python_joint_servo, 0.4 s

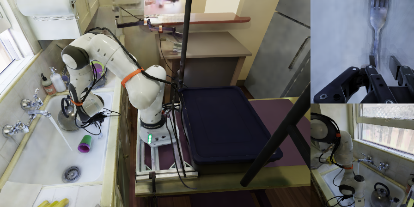R joints -23 53 -5 -127 18 179 37, 386 -252 -139, -6 -4 -100, 99 16 -6, 30. Camera 4 626 862, -4 -74 -67, -100 5 0
arm.servo_j([-0.396, 0.922, -0.083, -2.211, 0.311, 3.123, 0.642])
arm.gripper.move(0.030)

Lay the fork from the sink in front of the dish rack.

arm.servo_j([-0.434, 0.956, -0.052, -2.220, 0.319, 3.169, 0.642])
arm.gripper.move(0.029)
